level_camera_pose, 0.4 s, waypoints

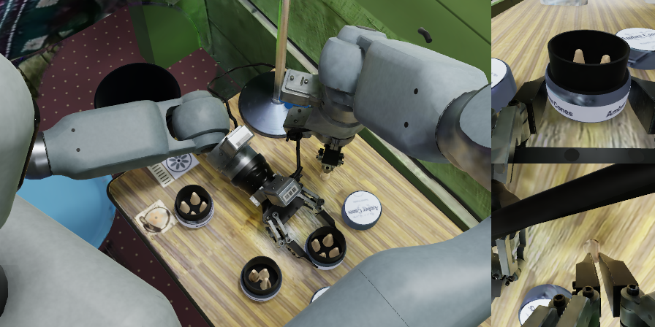R 139 930 458, 0 100 0, 27 0 96, 7. L 131 946 318, 70 27 -66, -69 1 -73, 62. Camera 960, 0 89 45, 100 0 0
R535732365500600500527500596007 L533737330570527434431501427062

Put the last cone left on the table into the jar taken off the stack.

R535720362500600500526500597000 L533737330570527434432500427055
